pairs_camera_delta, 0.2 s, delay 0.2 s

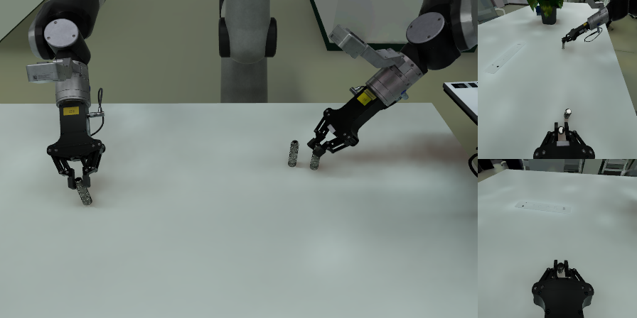R -270 35 622, 16 96 -23, -98 13 -15, 16. L 148 -23 689, -68 66 32, -30 -66 69, 16. Camera 508, 1 -73 -68

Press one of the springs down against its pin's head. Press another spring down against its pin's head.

R: position x=-3 y=-3 z=-8 rotation rx=-0.9 ry=+0.1 rz=+0.3 grip=-16 | L: position x=-1 y=-2 z=-7 rotation rx=-0.7 ry=-0.4 rz=+0.2 grip=-16
